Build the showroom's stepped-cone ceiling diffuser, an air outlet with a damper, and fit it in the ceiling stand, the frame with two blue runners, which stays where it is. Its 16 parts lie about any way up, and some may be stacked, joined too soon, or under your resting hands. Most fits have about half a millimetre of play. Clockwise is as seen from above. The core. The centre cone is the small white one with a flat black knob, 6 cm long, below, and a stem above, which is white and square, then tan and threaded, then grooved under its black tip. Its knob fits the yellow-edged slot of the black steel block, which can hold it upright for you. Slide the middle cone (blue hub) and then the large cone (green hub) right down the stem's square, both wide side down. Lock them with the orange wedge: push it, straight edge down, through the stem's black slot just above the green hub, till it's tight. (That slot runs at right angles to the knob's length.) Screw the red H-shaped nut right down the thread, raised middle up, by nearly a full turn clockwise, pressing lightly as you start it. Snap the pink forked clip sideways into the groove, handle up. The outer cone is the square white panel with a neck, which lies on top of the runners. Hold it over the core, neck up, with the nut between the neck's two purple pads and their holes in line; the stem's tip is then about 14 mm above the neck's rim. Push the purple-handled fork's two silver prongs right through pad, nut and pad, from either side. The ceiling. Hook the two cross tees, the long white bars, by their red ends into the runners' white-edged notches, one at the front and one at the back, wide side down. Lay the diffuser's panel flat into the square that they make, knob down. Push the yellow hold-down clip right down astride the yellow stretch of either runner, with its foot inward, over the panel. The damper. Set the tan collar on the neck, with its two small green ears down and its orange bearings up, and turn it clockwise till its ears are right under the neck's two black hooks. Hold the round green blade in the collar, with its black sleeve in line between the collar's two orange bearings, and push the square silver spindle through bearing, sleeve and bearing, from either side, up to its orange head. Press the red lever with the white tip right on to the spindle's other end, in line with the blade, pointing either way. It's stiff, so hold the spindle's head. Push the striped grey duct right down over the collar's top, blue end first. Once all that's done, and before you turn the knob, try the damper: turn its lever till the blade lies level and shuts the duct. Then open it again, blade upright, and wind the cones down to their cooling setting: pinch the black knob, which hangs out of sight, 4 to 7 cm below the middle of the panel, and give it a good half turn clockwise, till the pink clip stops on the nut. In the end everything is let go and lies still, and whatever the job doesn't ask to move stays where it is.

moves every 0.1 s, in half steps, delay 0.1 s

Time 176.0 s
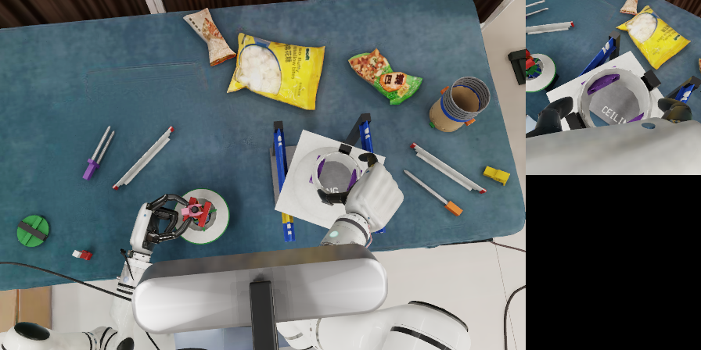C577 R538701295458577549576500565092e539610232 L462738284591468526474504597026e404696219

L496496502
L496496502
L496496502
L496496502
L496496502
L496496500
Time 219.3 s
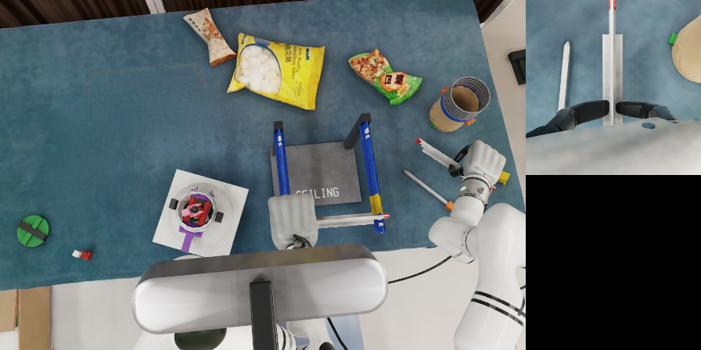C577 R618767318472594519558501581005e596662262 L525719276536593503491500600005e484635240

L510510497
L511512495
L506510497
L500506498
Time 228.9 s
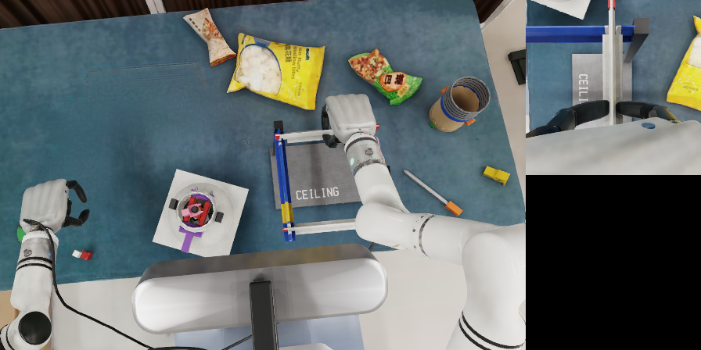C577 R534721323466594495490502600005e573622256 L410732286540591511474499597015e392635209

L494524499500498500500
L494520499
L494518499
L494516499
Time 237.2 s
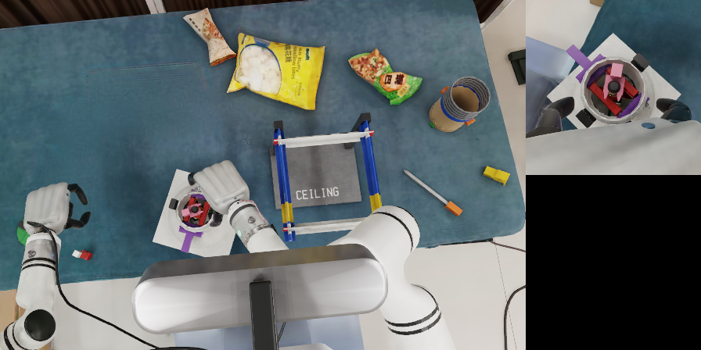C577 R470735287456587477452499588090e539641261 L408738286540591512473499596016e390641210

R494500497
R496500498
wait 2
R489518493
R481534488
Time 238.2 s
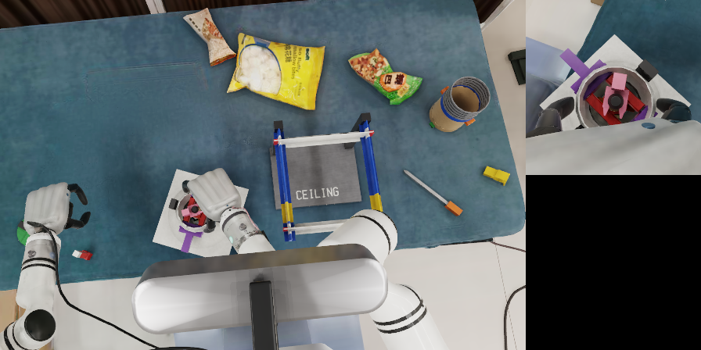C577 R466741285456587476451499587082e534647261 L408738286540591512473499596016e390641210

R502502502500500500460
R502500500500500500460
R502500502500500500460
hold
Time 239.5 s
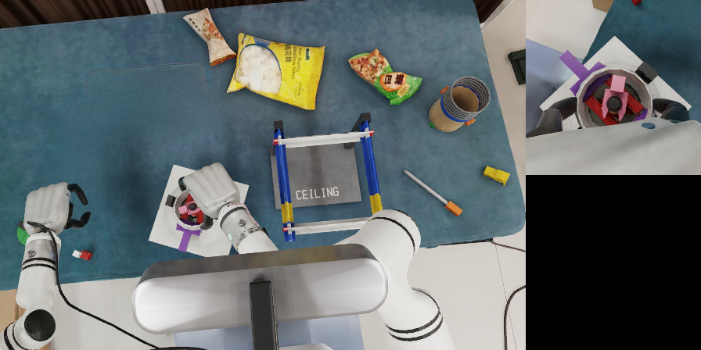C577 R467729285457587476451500587082e539637259 L408738286540591512473499596016e390641210

R496494502
R496494502
R496494502
R496494502
R498494502
R498496502
hold
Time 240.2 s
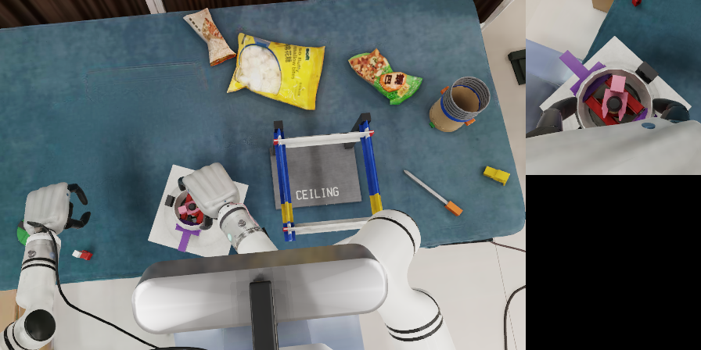C577 R467729285457587476451499587082e539636259 L408738286540591512473499596016e390641210

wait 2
R500470500
R502440500
R500422502500502502490
R502454500
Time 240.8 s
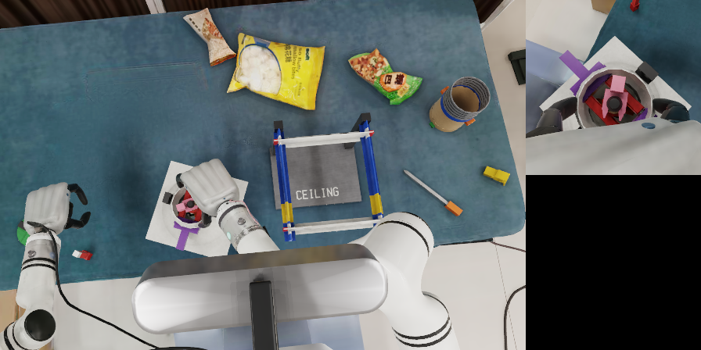C577 R467719286456587477451499587082e542630256 L408738286540591512473499596016e390641210

R508456499500506500490
R518446500498508498490
R516428504500510502490
R512456501498506502490
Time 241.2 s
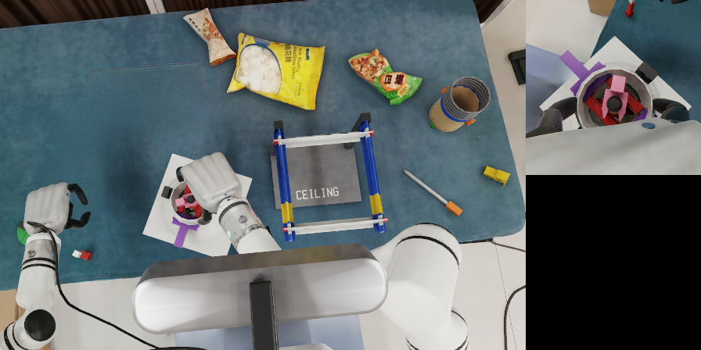C577 R470708286455587479456499590082e546621251 L408738286540591512473499596016e390641210

R518460500498508500490
R528448503498514500490
R531432507498518502490
R520460504498510502490
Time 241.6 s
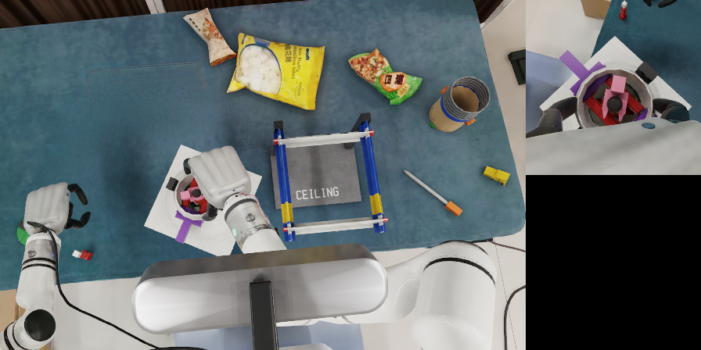C577 R475698287454587482463500593082e551614246 L408738286540591512473499596016e390641210

R522462504498512502490
R532450505498516500490
R537434510498520502490
R522460506498512502490
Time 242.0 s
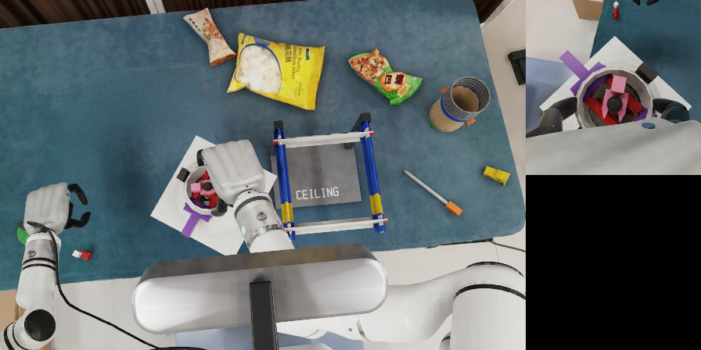C577 R481688288453587486473501596082e557609240 L408738286540591512473499596016e390641210

R528468505500516502490
R546462506500522500490
R551454511500526502490
R555462511498528502490
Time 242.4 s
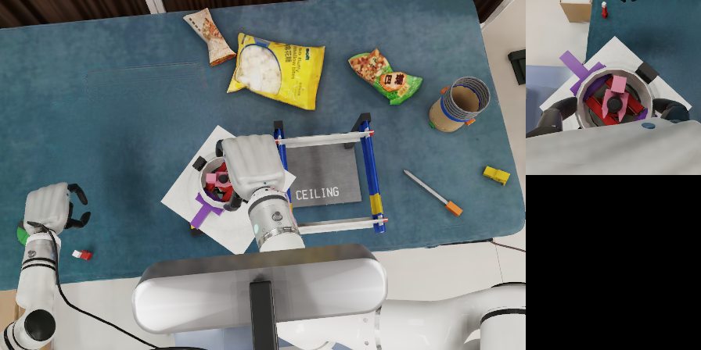C577 R489681290451587493487501599082e561606236 L408738286540591512473499596016e390641210

R561470512498530502490
R549478511500524502490
R541486508500522500490 L526516499500500496540
R543490508500524500490 L553530497501498492540
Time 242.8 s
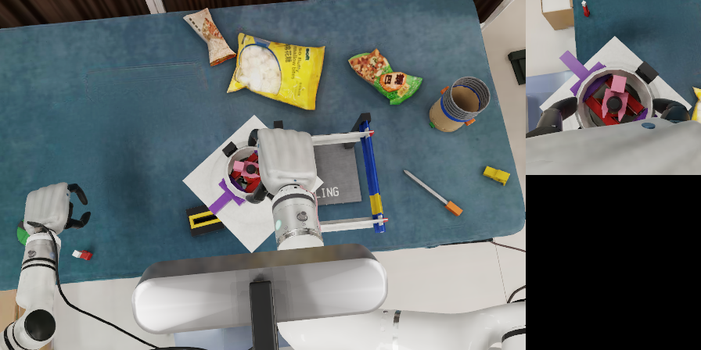C577 R501676292450587502507501600082e564604233 L411739286541590512473499596042e390644212

R551492511500526500490 L571538495501500488540
R533496507500516500490 L544524498501500492535
R531498507500516502490 L542524498501500492523
R541498508500520502490 L552530499503500492509
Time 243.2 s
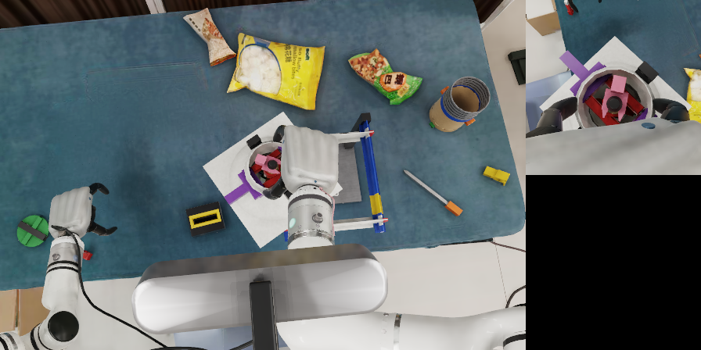C577 R507675293450586508519502598082e564604232 L419744285546588514472500596081e389653215

R555500511500524500490 L569538495503500490500
R533500507500516500490 L547524497501500494500
R534502505500516498490 L547524497501500494500
R543502508500522500490 L552530499503500492500
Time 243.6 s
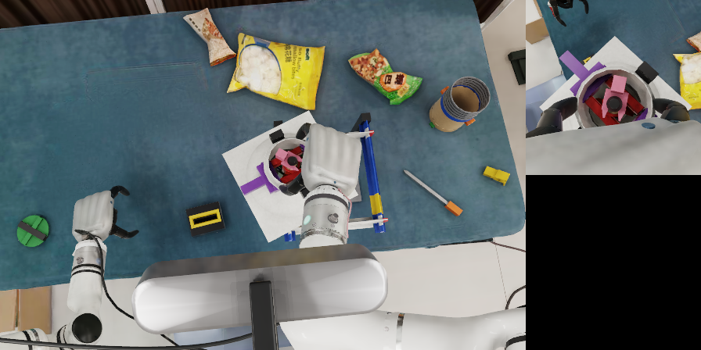C577 R515675295452586515532501595082e564604232 L429750285549586515472499596082e391664218

R555502511500526500490 L569538495503502488500
R533502507498516500490 L543524496501500494500
R533504507498516500490 L543524496501500494500
R543506510500522500490 L552530499503500492500
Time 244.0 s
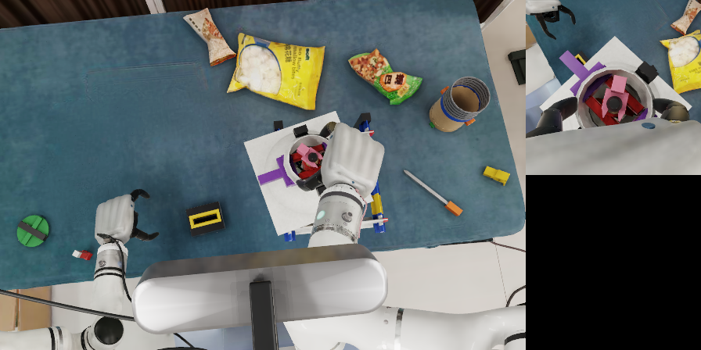C577 R524675297455586522547502588082e564604233 L441756284555582517472500596082e394677221

R557510512500526498490 L569538495503500490500
R535506508500516498490 L543524496
R528524505498514500490 L545522496501500494500
R531546507500516502490 L552528499503500494500
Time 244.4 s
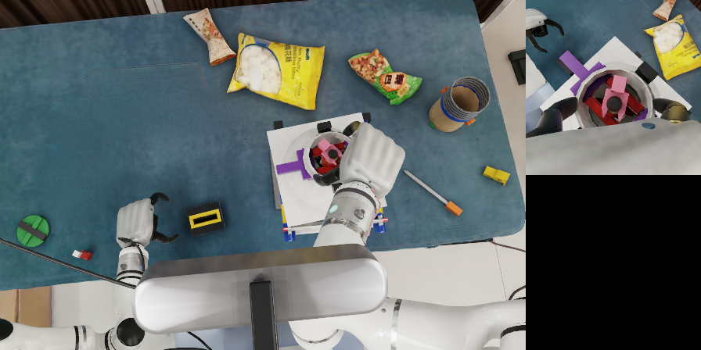C577 R531677298457586528556501583082e563605234 L449761284558579518471500596082e399686222

R542558506498518498490 L571536495503502490500
R526536505498510498490 L545524496501500494500
R512540503 L516508498
R504550502
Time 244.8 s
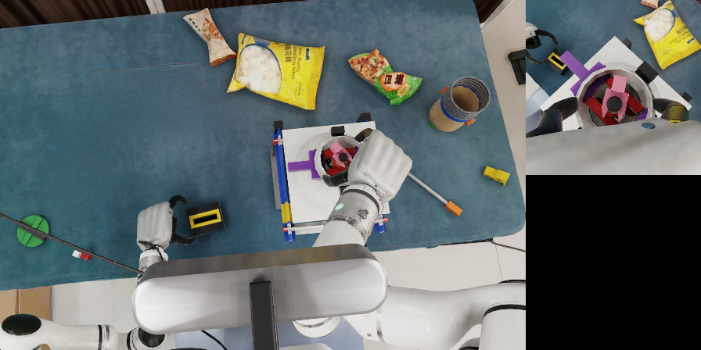C577 R536686299459586532563501577082e560607238 L458766283562577518471500596082e403693223

R504556498
R504532500
R504526500
R502526502
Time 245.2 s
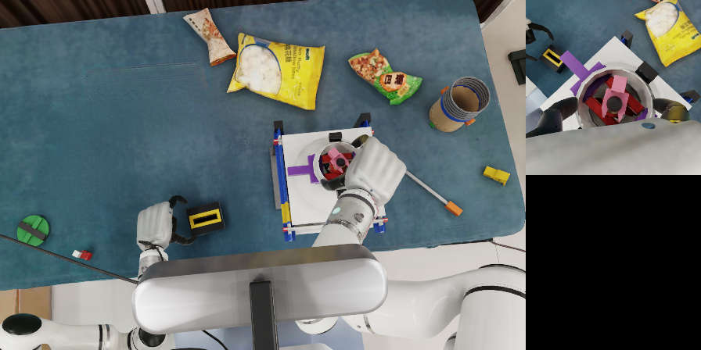C577 R536693299460586531563502578082e557609241 L458766283561577518471500596082e404693223

R502528500
R504524500
R504520500
R504518500
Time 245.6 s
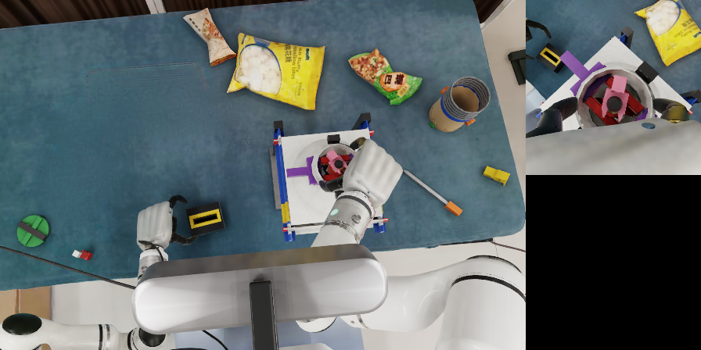C577 R536698299460586531563502578082e554611243 L458766283561577518471500596082e404693223

R502516500
R502516500
R502516500
R504510500
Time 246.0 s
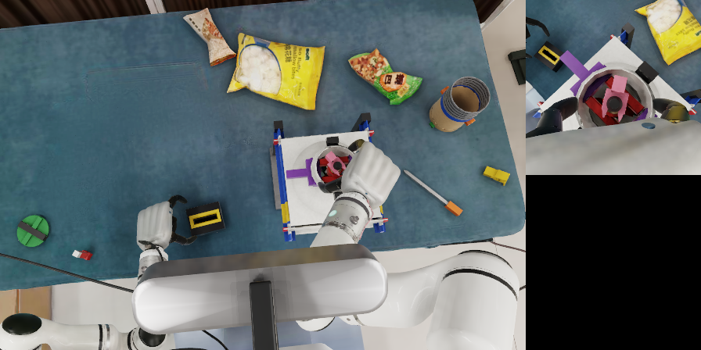C577 R536701299460586531563502578082e553612244 L458766283561577518471500596082e404693223

R504506500
R504502500
R504502500
R504502500
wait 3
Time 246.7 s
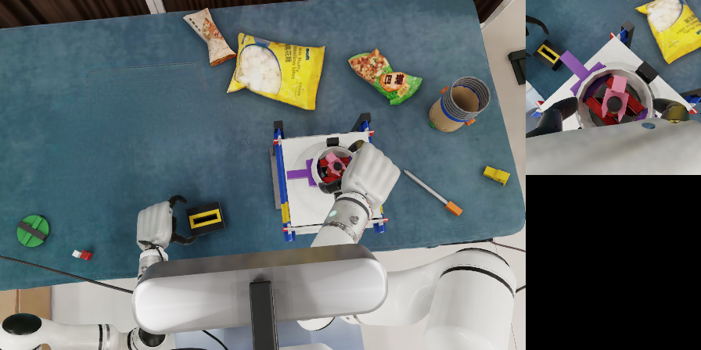C577 R536701299460586531563502578082e553613245 L458766283561577518471500596082e404693223

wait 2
R500506500
R500510498
R500514498
R500516498
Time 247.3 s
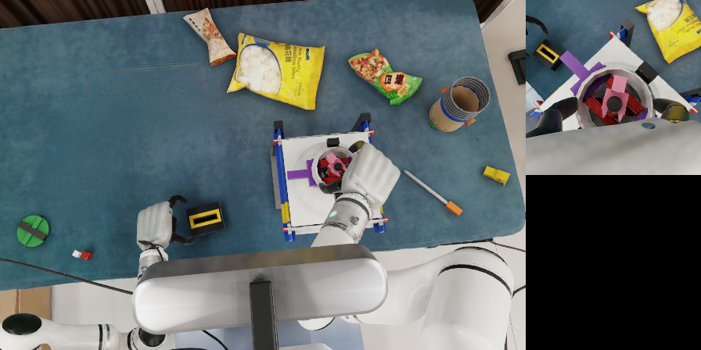C577 R536703299460586531563502578082e552613246 L458766283561577518471500596082e404693223

R500510498
R500510498
R500512500
R500512500
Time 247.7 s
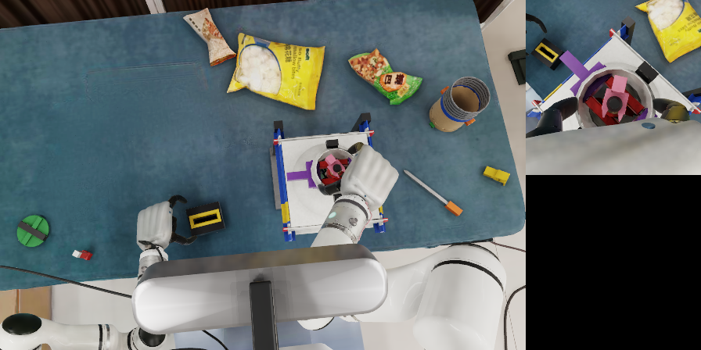C577 R536705299460586531563502578082e551615247 L458766283561577518471500596082e404693223

R500512500
R500514500
R500512498
R498512498
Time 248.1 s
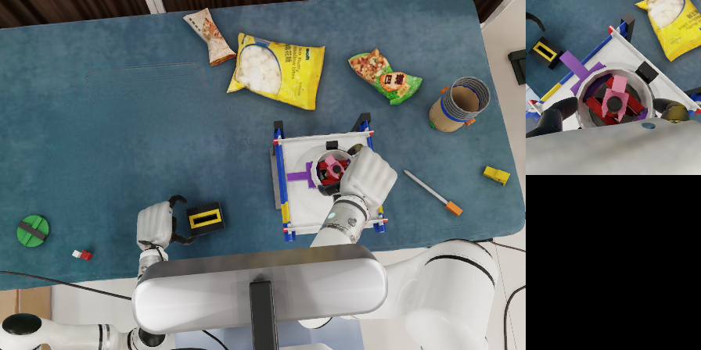C577 R537707299460586531563502577082e550616248 L458766283561577518471500596082e404693223

R498514500
R500514500
R500512498
R500508498
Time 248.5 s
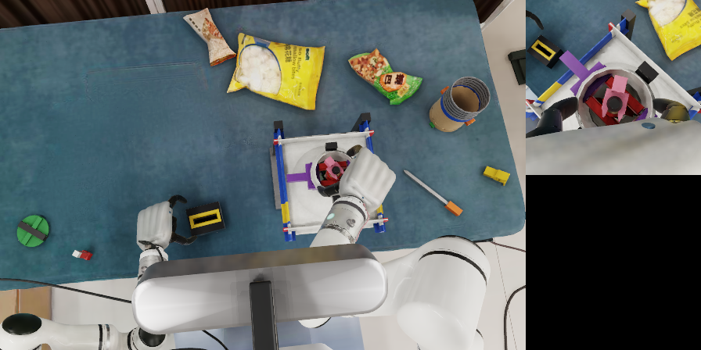C577 R537709299460586531563502577082e549617249 L458766283561577518471500596082e404693223

hold
hold
hold
L514514501500504498500
L526524505
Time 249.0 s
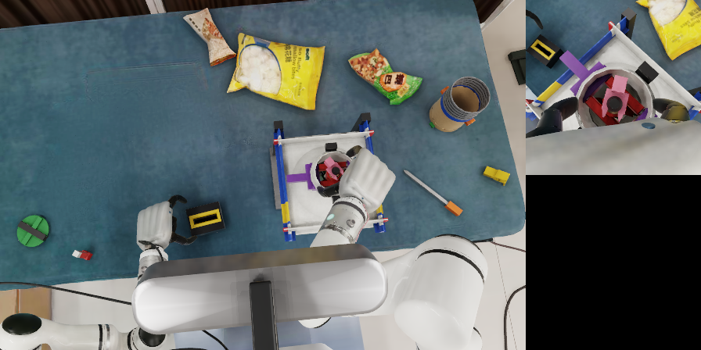C577 R537710299460586531563502577082e548617249 L458766284562577519471500596082e404694223

L528524501
R498502500500500500514 L524520498500504500500
L520518500
L520516500
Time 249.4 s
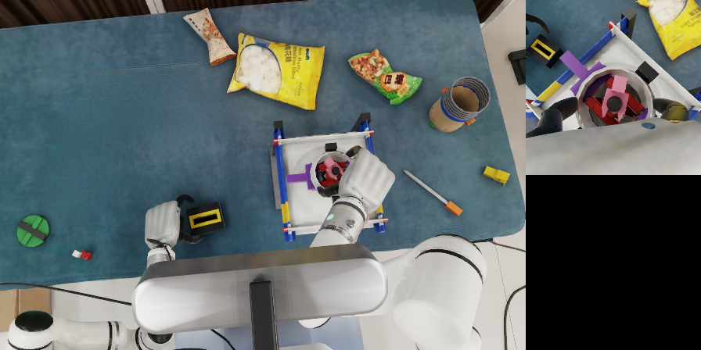C577 R536710299460586531563501578082e548618249 L462771284561577517473499596082e407697224

R500500500500502500494 L518514500
R500500498498502500493 L514510499500502498500
R500500498498502500515 L512510499
R500500500500500502517 L512512499
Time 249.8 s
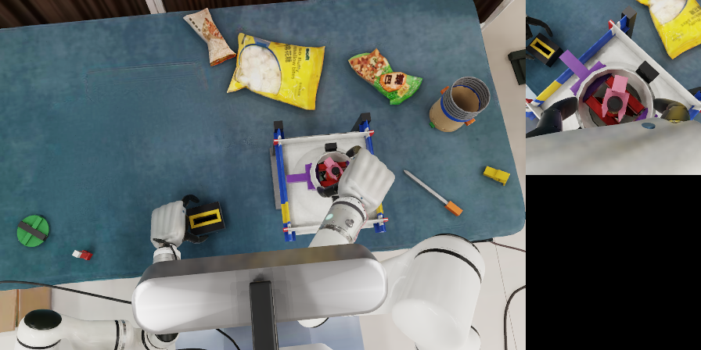C577 R536710299461587530563502577084e548618249 L464773285562577517474499597082e409699224

R500500500500500502508 L514512499
L512508499
L508504499498502498460
L504502498498502498460
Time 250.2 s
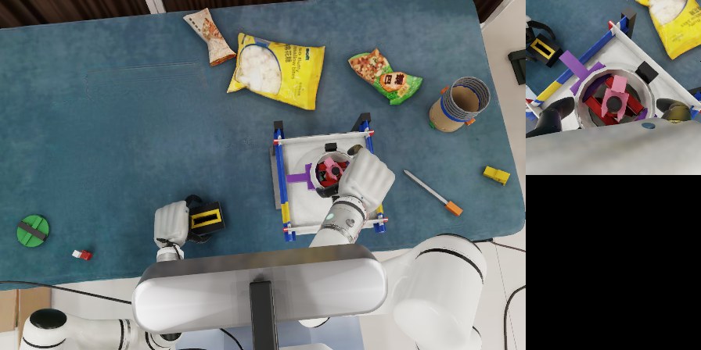C577 R537710299460587530563502578089e548618249 L466774285562576516475500597067e411700225

L502500500500500500460
L502500500500500500460
L502500500500500500460
hold
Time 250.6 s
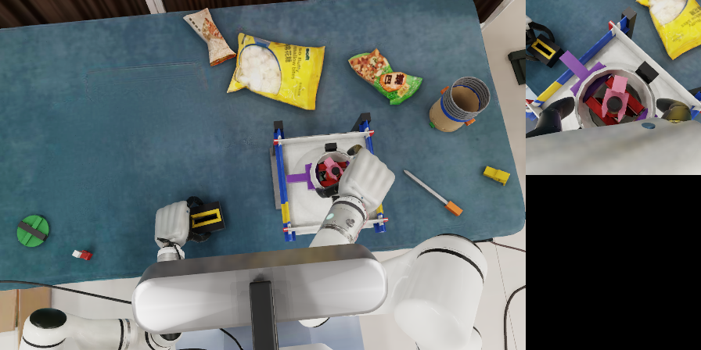C577 R536710299460586530563502577089e550617249 L466774285562577516475500597068e411700225

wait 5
R511476491 L504500496
R524450482 L509498491500502500490
R537438492501500494500 L513498489
R542440502497500492500 L513498489500504498490
